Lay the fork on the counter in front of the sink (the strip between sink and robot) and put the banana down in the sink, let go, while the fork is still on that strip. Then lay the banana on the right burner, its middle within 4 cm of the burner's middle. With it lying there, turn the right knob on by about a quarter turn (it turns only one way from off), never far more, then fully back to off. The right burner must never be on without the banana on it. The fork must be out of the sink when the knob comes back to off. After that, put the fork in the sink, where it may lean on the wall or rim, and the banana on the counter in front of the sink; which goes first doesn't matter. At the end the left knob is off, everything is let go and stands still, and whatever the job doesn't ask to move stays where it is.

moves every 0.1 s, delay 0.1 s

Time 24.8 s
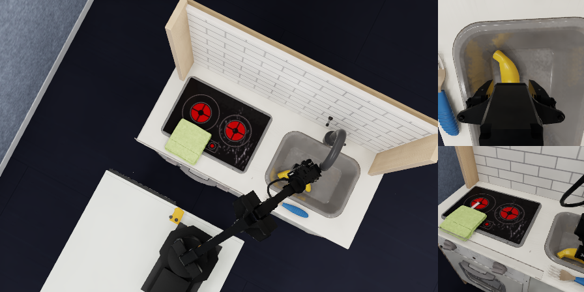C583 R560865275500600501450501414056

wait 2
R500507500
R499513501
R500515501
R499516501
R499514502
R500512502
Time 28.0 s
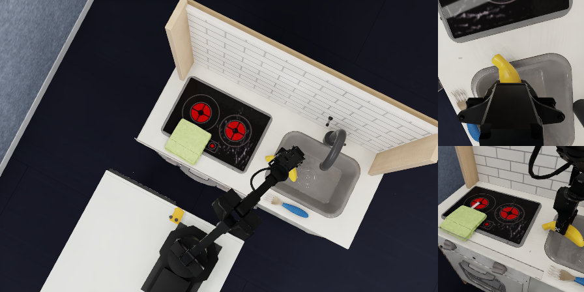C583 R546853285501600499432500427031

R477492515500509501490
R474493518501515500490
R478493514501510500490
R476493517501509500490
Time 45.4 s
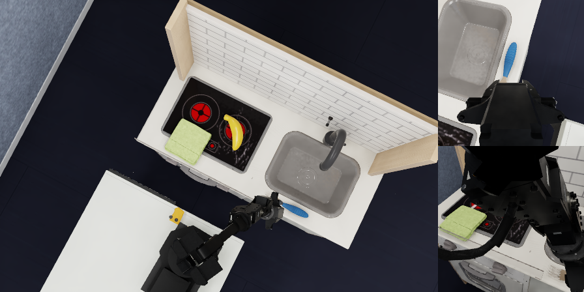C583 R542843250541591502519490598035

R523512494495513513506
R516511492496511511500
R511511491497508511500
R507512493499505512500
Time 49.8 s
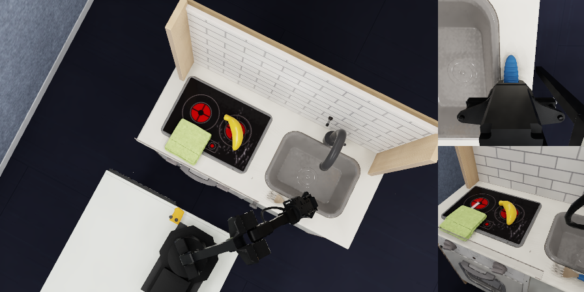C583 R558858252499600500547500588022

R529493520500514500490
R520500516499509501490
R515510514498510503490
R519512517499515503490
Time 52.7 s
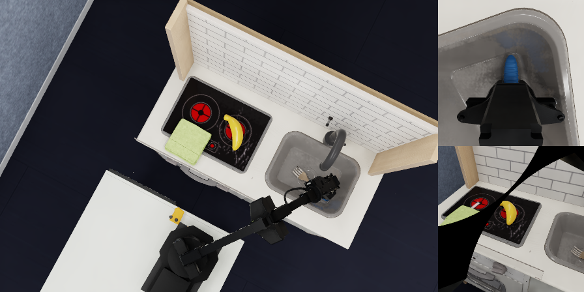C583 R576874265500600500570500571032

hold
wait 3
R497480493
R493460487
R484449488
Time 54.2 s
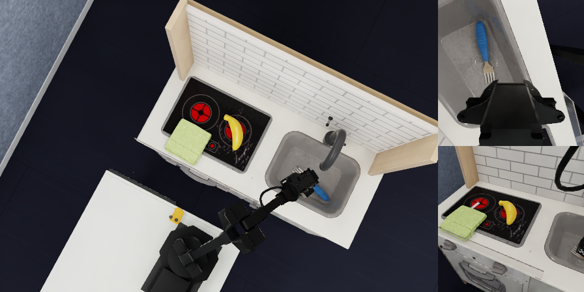C583 R554851268497600500578502563039

R472492529501506498506
R473493530500505498500
R473494529500505499500
R473494530501506499500
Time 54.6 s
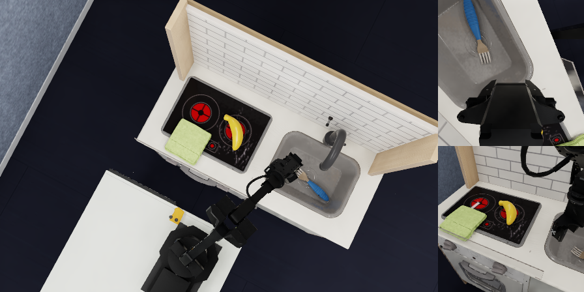C583 R544849278499600500585501553044

R473494529500507499500
R472494529500506500506
R472494529500505500506
R472494529500506500500
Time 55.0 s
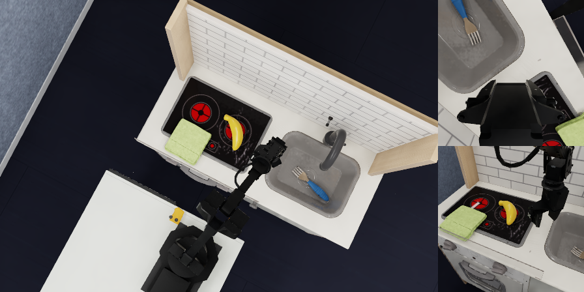C583 R534848288499600500591501542048

R472495529500507500505
R471496528501507500500
R473499525500506500500
R481500517
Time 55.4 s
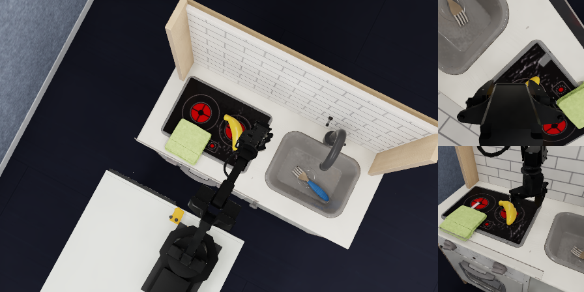C583 R524845299500600501595500530054

R485502514499501500500
R485504512
R486505511500501501500
R488505509
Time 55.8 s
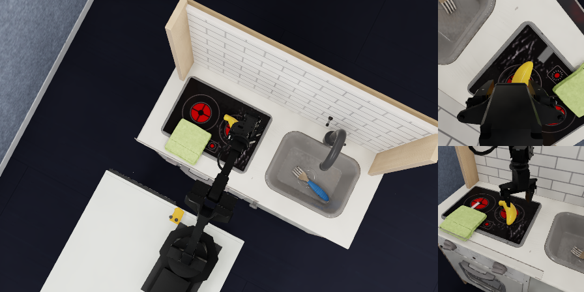C583 R519846304500600501596500527054

R492503508500501500500
R493503507
R492502507
R492503506499501500500
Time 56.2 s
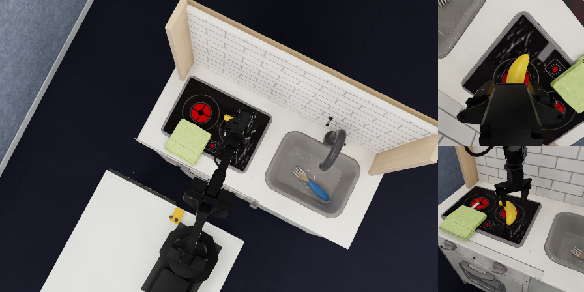C583 R516847307500600501597500526054

R493503506
R494502505
R496501502
R497500501
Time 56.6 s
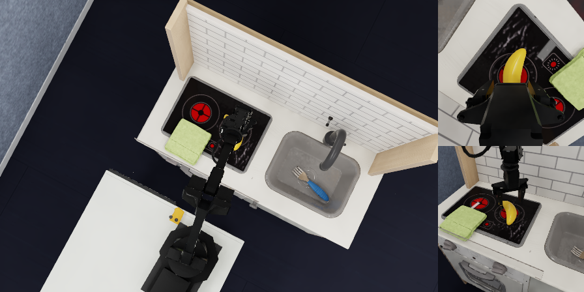C583 R514848309500600501597500524054

R498499501
R498500500
hold
R499507500
R499514500
R500516501
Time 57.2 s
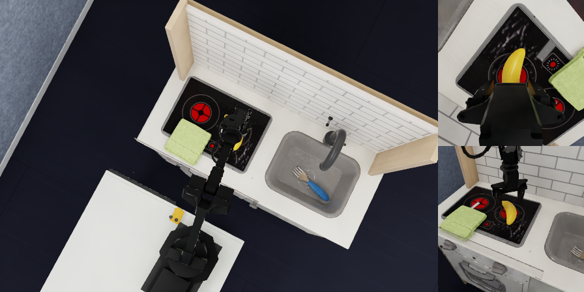C583 R514850309499600500597501524054

R501514501
R500510502
R500509501
R501509502
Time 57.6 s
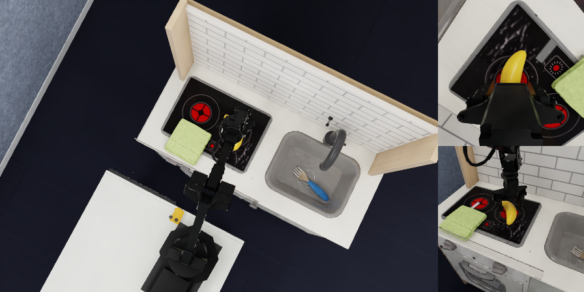C583 R514854309499600499597501524054

R500509501
R500509501
R501506502
R501503502501500500460
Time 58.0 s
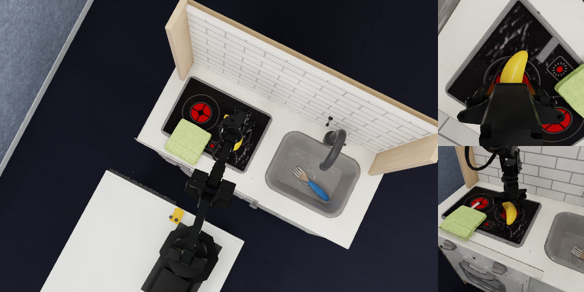C583 R514857309499600499597501524054

R501501501501500500460
R501501501501500499468
R501500502502500499476
R501500502502500500477
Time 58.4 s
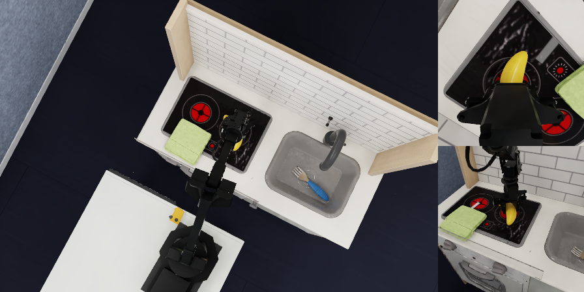C583 R514858309499600499597501524032

R501500502501500500477
hold
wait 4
R508485489500497500490
R515470477500494500490
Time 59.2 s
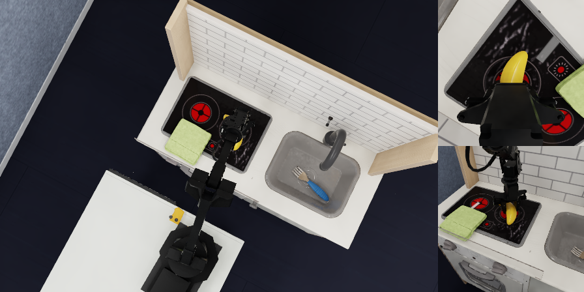C583 R514858309499600499597501524031

R518475470500491500490
R525485468501490499490
R525495465500490500490
R525496465500489500490
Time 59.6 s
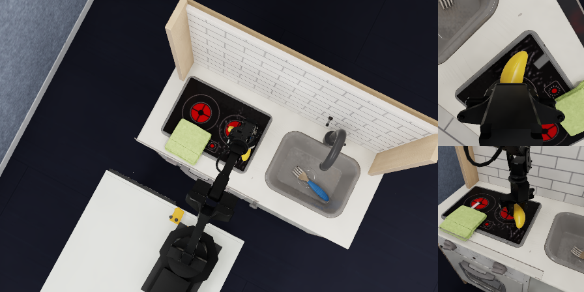C583 R519852299499600500591501541031

R525496465500489500490
R525496465500490500490
R517496477500496500490
R517497477500496500490
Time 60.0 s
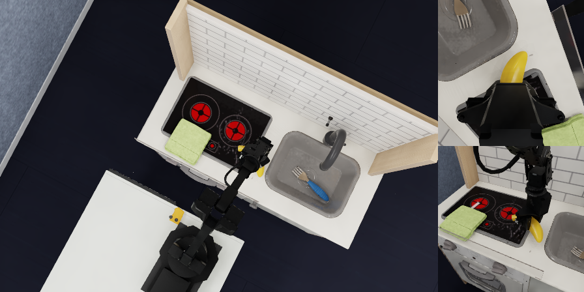C583 R528852287499600500583501556031

R519497472500490500490
R523497466500489500490
R517497477500495499490
R516497477500496500490
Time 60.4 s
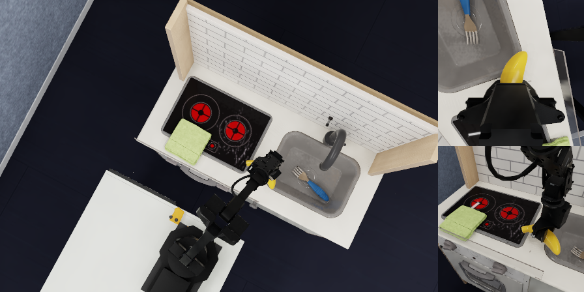C583 R534852277499600500574501568031

R518497472500490500490
R523498465500490500490
R516497476500496500490
R514499476500496500490
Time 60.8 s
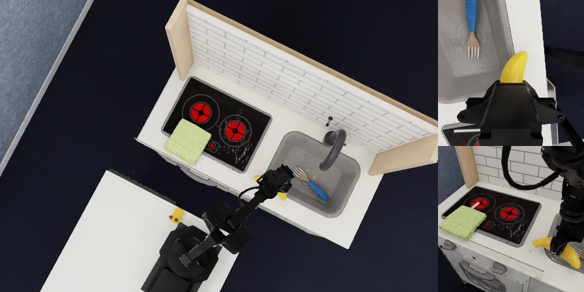C583 R541852268499600499563501578031

R516500474500490500490
R518501471500492501490
R513500478500497501490
R509505484500500500490
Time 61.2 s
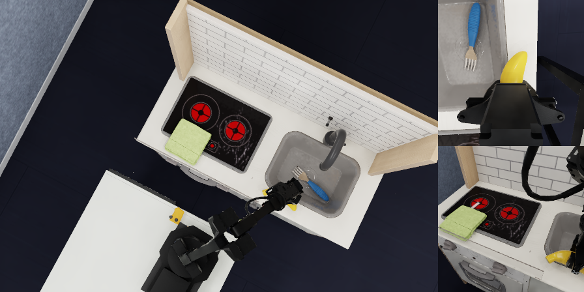C583 R546852261500600499551501586031

R506510488
R504511489500499501490
R502510490
R502508491
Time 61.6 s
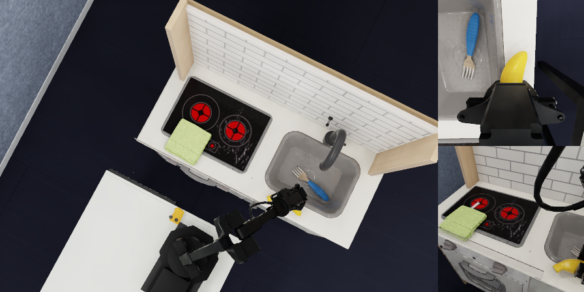C583 R550855256501600500549499587031

R502507492
R502507493
R502507493500500501490
R502506494
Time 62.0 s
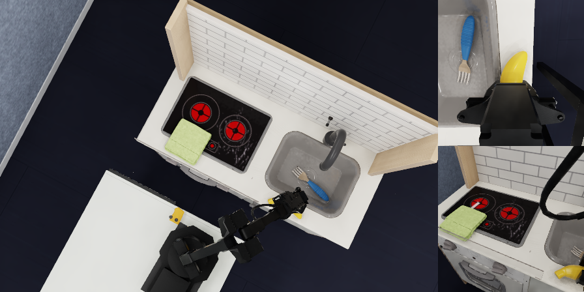C583 R551858254501600500549500587031

R500504495
R500501497
R499501498
R499501498
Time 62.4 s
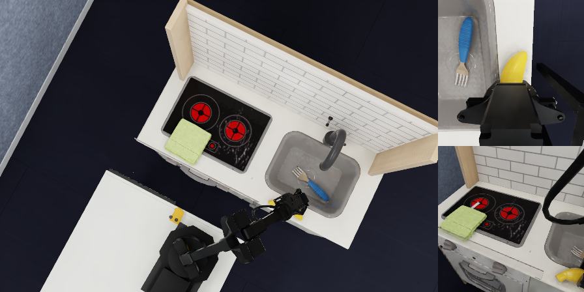C583 R551859253501600500549499587031

R499500498
R500500498
hold
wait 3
R500500500500500501520
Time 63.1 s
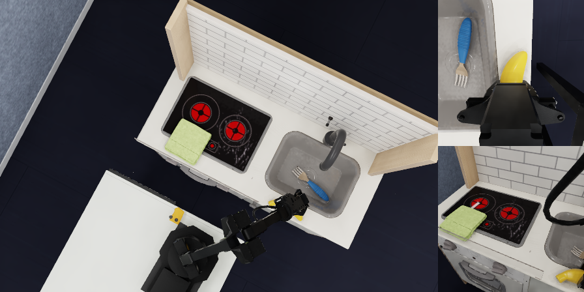C583 R552859253501600500549499587031

R499500500500500501520
R499500499499500500516
hold
hold
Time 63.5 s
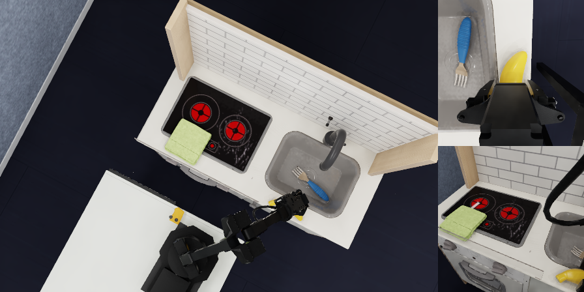C583 R551859253500600501549499587050

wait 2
R499479501500499500505
R498460502500499500505
R490454511
R480458520
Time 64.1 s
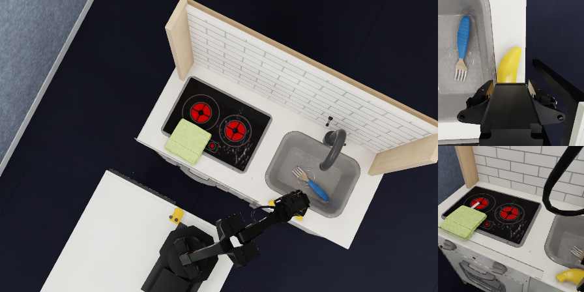C583 R550851252498600499550502587055

R479471520
R482483517
R486490512
R489492508
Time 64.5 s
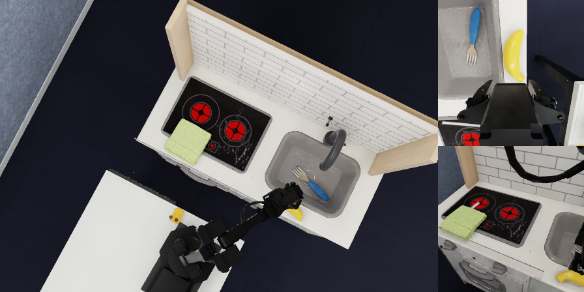C583 R544842258499600501550500586055

R491493507
R492494506
R492494506
R492495505
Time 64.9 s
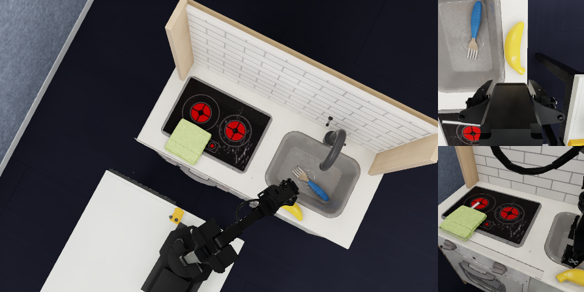C583 R541840260499600501550500587055

R492495506
R494495505
R496496503
R497498501
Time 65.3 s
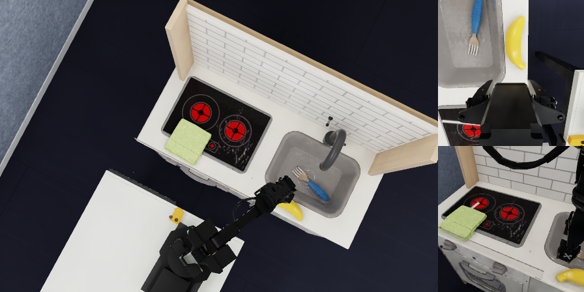C583 R539839261499600501550500587055

R498498501
R498498501
R499498501
R498499501
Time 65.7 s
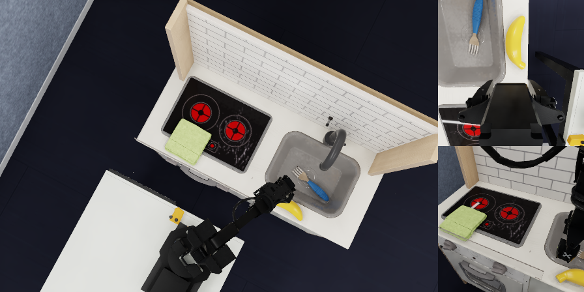C583 R539838262500600501549500587055

hold
hold
hold
hold
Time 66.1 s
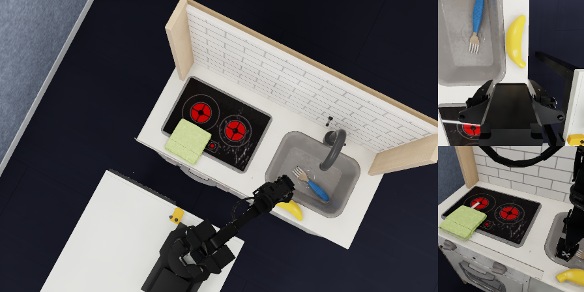C583 R539838262500600501549500587055

hold
hold
hold
hold
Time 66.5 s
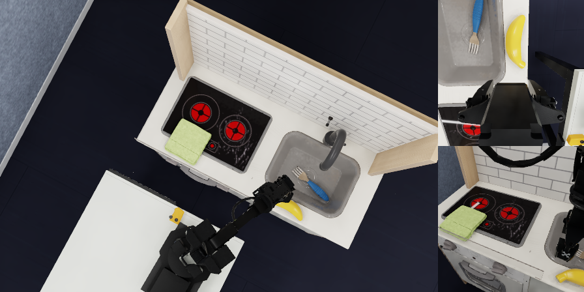C583 R539838262500600501549500587055

hold
hold
hold
hold
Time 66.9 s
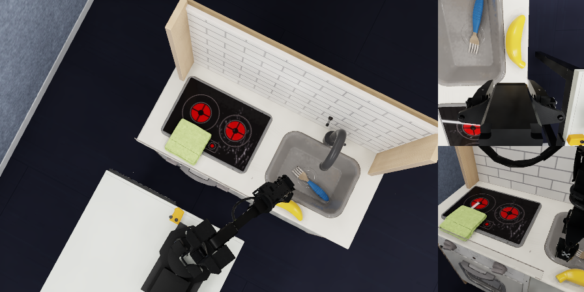C583 R539838262500600501549500587055

hold
hold
hold
hold
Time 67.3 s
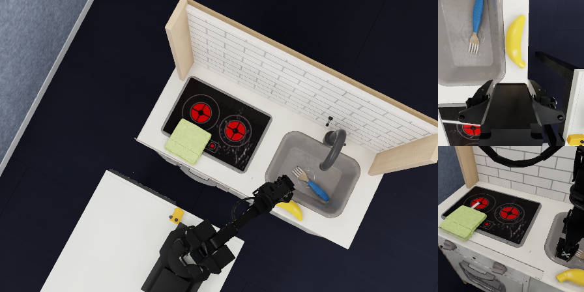C583 R539838262500600501549500587055

done
